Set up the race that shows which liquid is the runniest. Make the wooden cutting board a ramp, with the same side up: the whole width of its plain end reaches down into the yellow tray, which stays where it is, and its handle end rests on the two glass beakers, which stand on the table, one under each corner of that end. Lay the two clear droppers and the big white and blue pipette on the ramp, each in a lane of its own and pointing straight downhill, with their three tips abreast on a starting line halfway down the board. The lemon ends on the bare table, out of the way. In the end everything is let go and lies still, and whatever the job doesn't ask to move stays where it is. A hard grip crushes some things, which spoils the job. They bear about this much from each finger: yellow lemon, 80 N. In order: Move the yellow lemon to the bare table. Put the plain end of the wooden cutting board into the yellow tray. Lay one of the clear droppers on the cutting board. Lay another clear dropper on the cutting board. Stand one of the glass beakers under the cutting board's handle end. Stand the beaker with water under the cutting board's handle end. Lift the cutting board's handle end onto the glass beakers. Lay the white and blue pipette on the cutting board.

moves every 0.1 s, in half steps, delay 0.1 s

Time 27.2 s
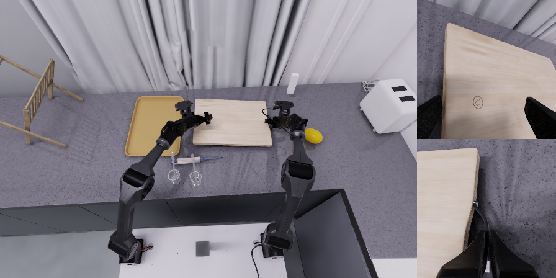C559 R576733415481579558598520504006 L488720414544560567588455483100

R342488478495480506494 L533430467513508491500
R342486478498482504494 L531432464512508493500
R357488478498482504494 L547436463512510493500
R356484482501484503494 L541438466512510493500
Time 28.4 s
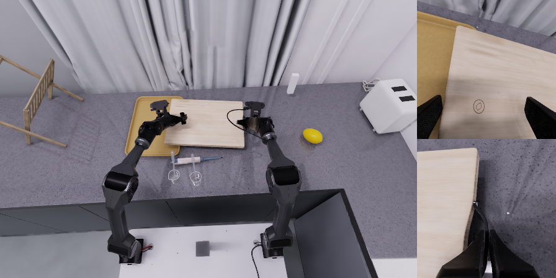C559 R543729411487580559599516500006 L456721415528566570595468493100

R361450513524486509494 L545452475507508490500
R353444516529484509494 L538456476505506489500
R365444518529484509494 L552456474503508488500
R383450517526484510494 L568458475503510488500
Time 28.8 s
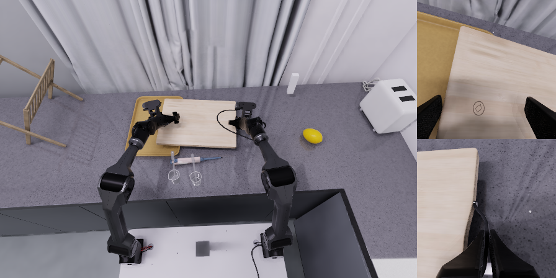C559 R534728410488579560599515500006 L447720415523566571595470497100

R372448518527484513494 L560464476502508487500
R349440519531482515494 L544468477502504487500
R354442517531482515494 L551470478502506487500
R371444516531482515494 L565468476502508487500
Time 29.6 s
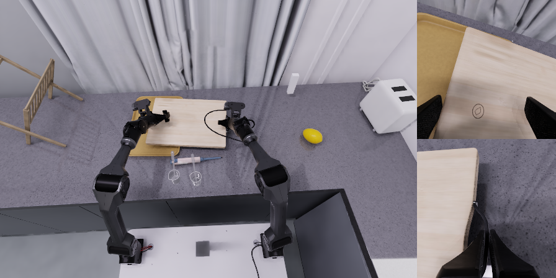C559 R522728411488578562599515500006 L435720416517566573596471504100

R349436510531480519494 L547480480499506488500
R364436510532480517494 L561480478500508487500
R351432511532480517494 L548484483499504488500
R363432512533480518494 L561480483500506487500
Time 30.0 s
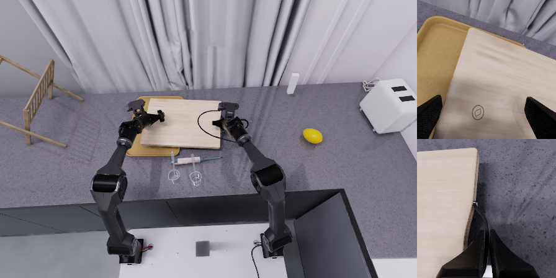C559 R516728410488578562599515500006 L428721416514567573596472508100

R355434511533480518494 L553484487500506487500
R369436510531480519494 L567484485500508487500
R359438508531478519494 L556490489502506487500
R370436509531478519494 L568488488502508486500
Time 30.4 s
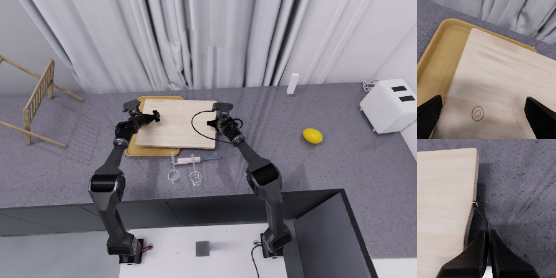C559 R510728411488577562599514501006 L422721416510568573595473512100

R361440507532478517494 L559496493502506487500
R370436507532478517494 L568490493502508487500
R360438506532478517494 L557496496502506487500
R377446508530480512494 L551510496501506489500
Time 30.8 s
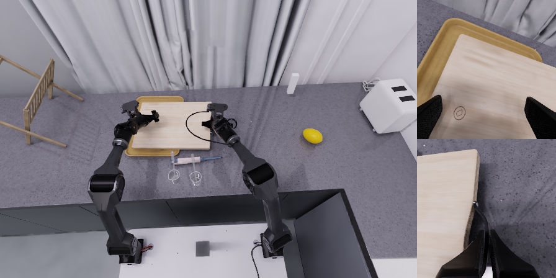C559 R500729410485576563598518503007 L426721416513566574594469511100

R429462515526482501494 L492532498
R475466528526488492493 L465550494490494502500
R501466536526492483494 L466562488483496503500
R519472540525496476494 L465574485479496503500
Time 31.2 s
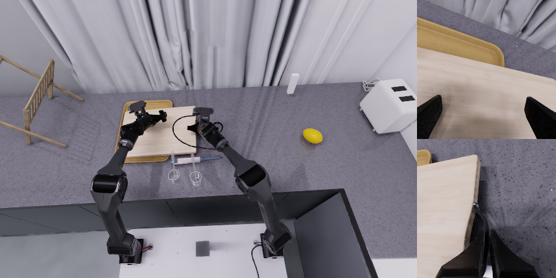C559 R485729406477575562597522509007 L432721416518564575593465508100

R533480542521498470494 L460586481476496504500
R559490539514504467494 L442576483480492506500
R587498540509510462494 L426562489483490507500
R609502532503516461494 L417550493488488507500
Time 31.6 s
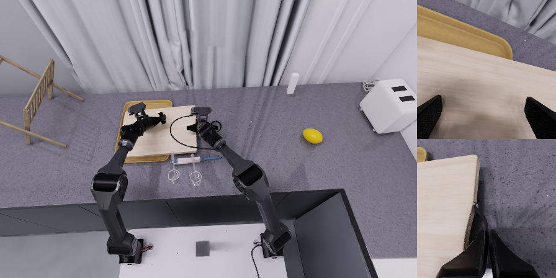C559 R486730407483576563599514510006 L429726416516567572594466510100

R629506531497522459494 L413544496490486506500
R630508529497522461494 L425542495492488507500
R614508530500518467494 L436538494491490505500
R595508532502514472494 L445532494492492503500
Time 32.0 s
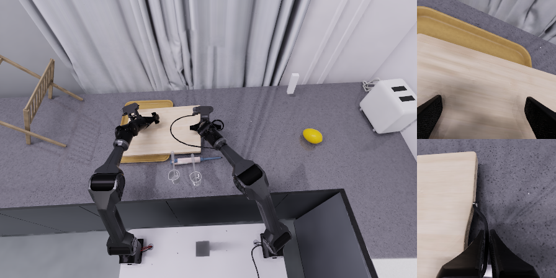C559 R492729407492579561600506505006 L420727416511567573594469515100

R583508531503512475494 L448518493492492503500
R578508531505510476494 L448508493492492503500
R576508532505510476494 L455498492490492502500
R576510532505508476494 L463494489490494502500
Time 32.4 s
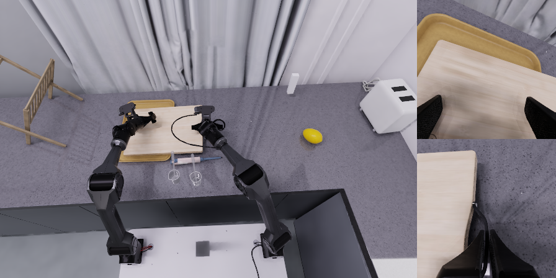C559 R494729407494579561600504504006 L416726417508567573594469517100

R576508532505510476494 L468496489490494502500
R568508528506508478494 L468498489493496501500
R555508524504506482494 L468496489493496501500
R536508517504504487494 L468496489493496501500
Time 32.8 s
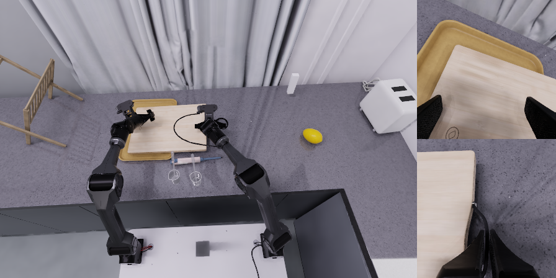C559 R500729409500579562600499501006 L415723417508568573593469519100

R516506508502500492494 L468494487493496501500
R500506500 L468494487495496502500
R493506497 L470500488495496502500
R493506497 L469506490495496502500
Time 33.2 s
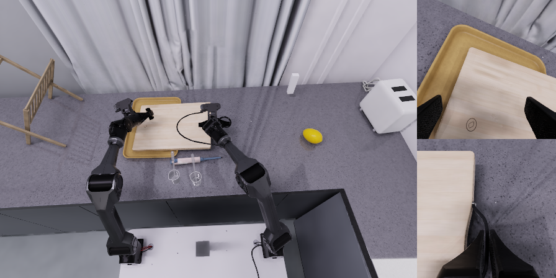C559 R504729411504578563600495499006 L415720417508568573593469519100

R493506497 L469512490492496503500
R493506497 L469514490492496503500
R495506497 L469514490493496501500
R495504497 L471516491493494501500
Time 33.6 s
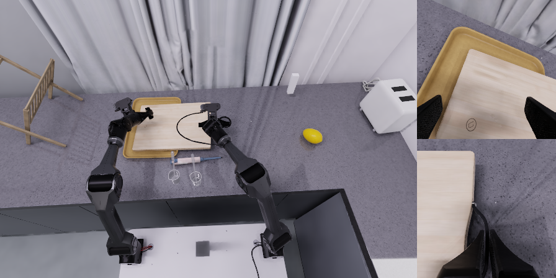C559 R504729411505578563600494500006 L415719417508568573593469519100

R495504497 L477514491495496502500
R495504497 L486512493
R495504497 L495510496
R495502497 L500508496
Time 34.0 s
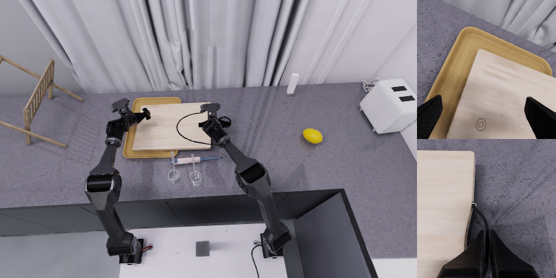C559 R504729411505577563600494500006 L411720416506569572593470522100

R495502497 L499504497
R496502498
R496502498
R496502498
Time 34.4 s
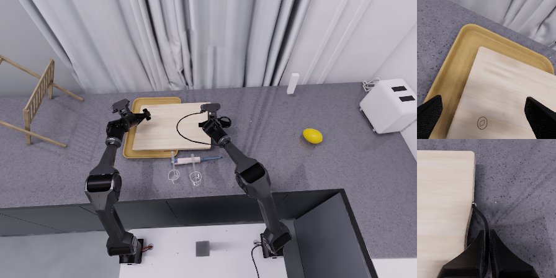C559 R504729411505577563600494500006 L411721416506570571593470522100

R496502498
R496502498
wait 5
R498500499500500500514 L493474488503498504500
R498500499500500500514 L483448474506494505500
R498500499500500500510 L479434470508492506500
R498464499 L472442475516488508490
R499434497 L465460481519486511490
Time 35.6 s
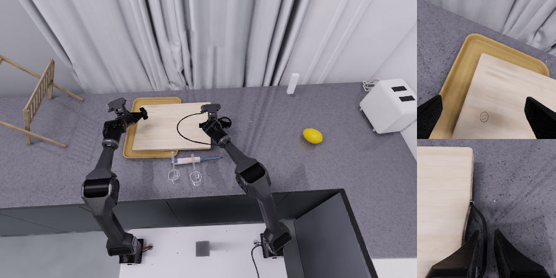C559 R505730411505578562600494499018 L409712412501567574594473523098

R500408496 L460470487523484513495
R500424496 L470480497518488509500
R492432474500490504500 L479474497523494509492
R486434456497482507500 L484468492526498510492
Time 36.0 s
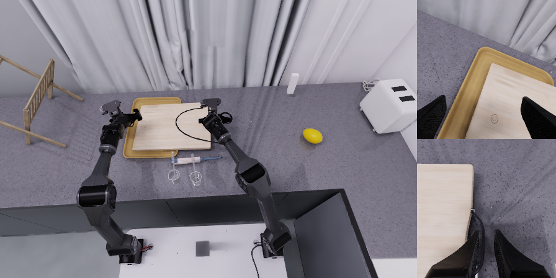C559 R505721410506578562600493500018 L403708408492560579593477527088

R482424445497478512500 L485464490530498512500
R478422434496474513505 L498458481537506511491
R474432425495472515505 L515454474541512511491
R478454443497478512500 L515464483533512509500
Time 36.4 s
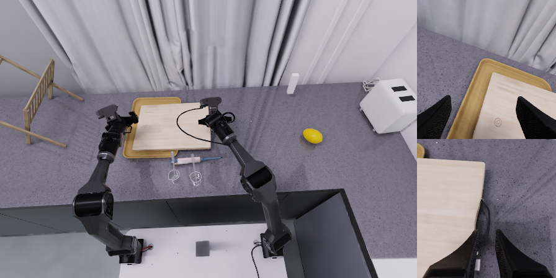C559 R502712402495581559599499511022 L402703404489548587595479523076

R475458441497478512500 L533470478531518506493
R470454437496474513500 L549474468530526503493
R473460449497478512500 L547484476522524500500
R471458449496476513506 L558490472519530498493
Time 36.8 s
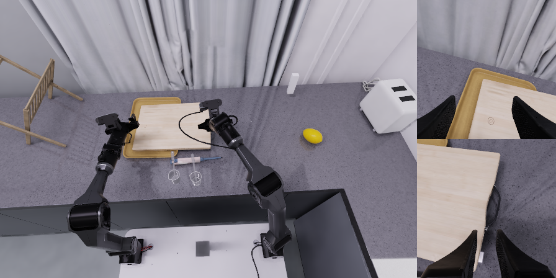C559 R500706392485583554597504522023 L406698398496533594597480511068

R472462442494476513506 L565498467517532497493
R473466445494478513500 L564506464513532495500
R474464443493478514500 L566510460510532494493
R470464441493476514500 L567516457506532492493
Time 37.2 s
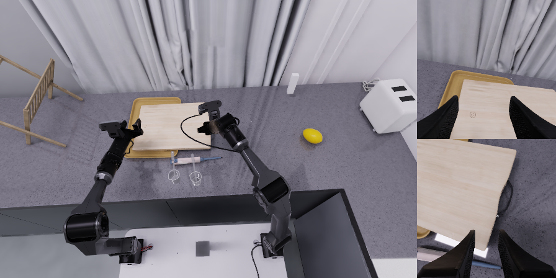C559 R498701384475583549594509532029 L415695391511523597598480493060

R470468441493476514500 L567520457503532490500
R469472441493476514506 L567526452501532489495
R467478440492476516506 L566530450497532488495
R465482439492474516500 L566534450495532487500
